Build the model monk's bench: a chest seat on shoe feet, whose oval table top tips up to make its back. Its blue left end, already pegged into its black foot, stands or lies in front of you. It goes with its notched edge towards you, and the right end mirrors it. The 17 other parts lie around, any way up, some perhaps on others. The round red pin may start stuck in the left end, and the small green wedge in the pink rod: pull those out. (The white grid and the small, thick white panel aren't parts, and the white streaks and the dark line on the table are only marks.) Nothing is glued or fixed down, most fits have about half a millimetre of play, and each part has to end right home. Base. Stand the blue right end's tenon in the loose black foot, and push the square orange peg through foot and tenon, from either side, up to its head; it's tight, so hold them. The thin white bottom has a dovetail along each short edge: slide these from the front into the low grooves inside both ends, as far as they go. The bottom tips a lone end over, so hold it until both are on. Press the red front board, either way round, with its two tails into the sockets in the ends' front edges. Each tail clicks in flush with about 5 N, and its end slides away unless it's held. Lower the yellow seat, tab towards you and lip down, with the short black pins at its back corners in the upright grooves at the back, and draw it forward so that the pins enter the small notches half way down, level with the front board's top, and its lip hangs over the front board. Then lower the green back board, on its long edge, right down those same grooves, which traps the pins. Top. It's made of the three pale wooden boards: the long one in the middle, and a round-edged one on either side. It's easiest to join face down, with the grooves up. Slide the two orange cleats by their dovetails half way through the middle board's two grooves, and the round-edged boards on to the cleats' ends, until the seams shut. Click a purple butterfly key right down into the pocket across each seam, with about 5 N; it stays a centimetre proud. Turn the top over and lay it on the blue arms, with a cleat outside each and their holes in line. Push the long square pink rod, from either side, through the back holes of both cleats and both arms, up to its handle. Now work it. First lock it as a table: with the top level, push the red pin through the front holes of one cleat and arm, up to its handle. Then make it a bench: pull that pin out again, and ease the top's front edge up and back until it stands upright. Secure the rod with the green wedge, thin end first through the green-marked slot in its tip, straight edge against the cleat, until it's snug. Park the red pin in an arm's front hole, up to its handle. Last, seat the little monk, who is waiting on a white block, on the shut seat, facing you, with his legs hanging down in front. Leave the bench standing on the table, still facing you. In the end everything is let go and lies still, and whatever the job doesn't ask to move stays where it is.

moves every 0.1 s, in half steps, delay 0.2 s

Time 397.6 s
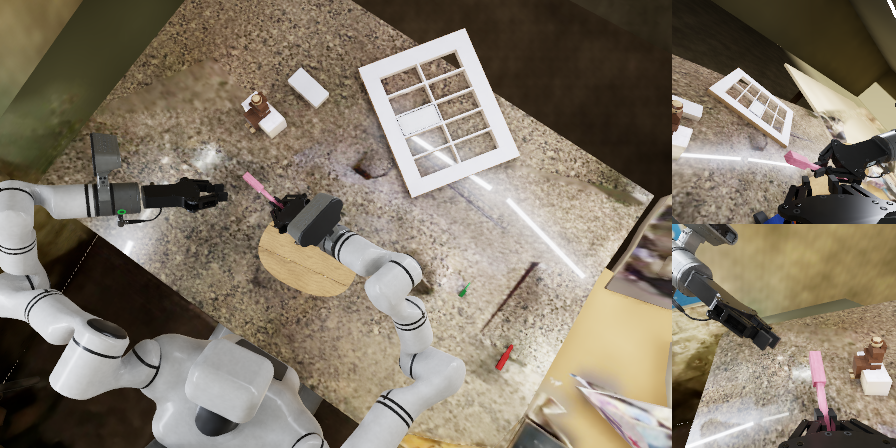C583 R471736294433560543562514577008e545716218 L450723296588545513541439433025e356722252

R461514468494470486493 L460524464519526517500e500496506
R461514468495470485493 L460524464518526516500
R458514466496470486493 L461522463519528514500
R458514466495470488493 L460520464518528516500
